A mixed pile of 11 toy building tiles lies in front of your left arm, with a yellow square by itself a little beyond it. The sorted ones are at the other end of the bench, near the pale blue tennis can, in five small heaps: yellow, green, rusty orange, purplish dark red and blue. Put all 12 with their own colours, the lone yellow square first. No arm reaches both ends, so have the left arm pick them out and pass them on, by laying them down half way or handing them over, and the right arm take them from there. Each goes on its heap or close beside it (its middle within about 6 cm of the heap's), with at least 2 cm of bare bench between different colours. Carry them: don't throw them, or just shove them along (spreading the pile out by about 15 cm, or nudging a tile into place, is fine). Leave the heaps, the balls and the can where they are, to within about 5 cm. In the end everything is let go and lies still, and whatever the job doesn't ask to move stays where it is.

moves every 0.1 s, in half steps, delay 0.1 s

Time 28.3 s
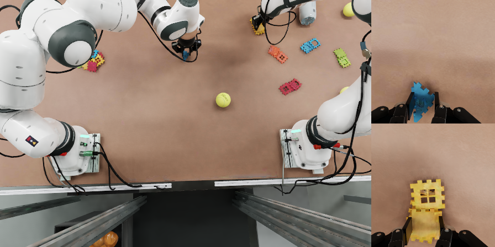C577 R590758436499600496589502545043e625615355 L496756396498600498599502513033e414626338

R488492544510496498490 L516522509
R488492544510496498490 L516522507
R488492544510496498490 L514522507
R491492538508496498490 L514522505
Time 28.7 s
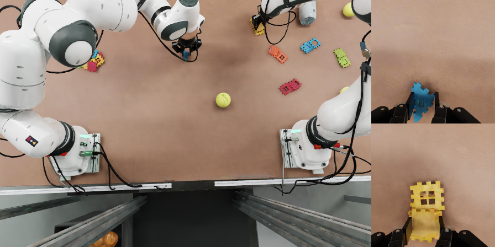C577 R590758437499600497589502546043e625615355 L496756396498600499599502513033e415627339

R493494528506498498490 L512522504
R495498516 L510518504
R500500506 L506510504
L502502504
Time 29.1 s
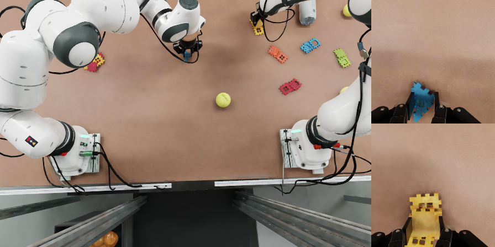C577 R589757442500600500588500547043e624616356 L498759396499600499599501512033e416629339

R504498496 L500496502
R502498496 L498494500
R502498496 L498494498
R500498496 L496496498
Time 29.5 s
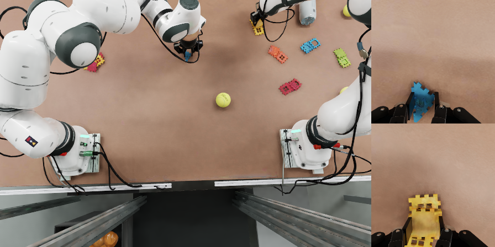C577 R589757442500600500588500547043e624616356 L498759397500600500599500513033e416630339

R500498496 L496496496
R500498496 L496496496
R500498496 L496496496
R500498496 L496496496
R500498496 L496496496
R500498496498500500518 L496496496500500500528
R500496496498500500518 L496496496500500500528
R500498496498500500518 L496496496500500500528
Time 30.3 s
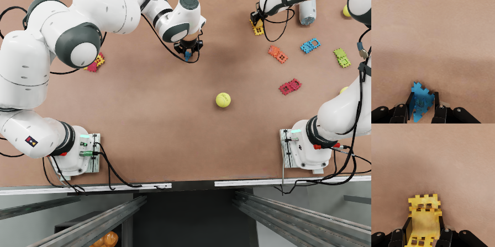C577 R589757442500600500589500547048e624616356 L498759397500600500599500513042e416629339

R500498496498500500513 L496496496500500500519
R500490496 L494490496500500500505
R500484496 L494482496
R498456494 L490450496
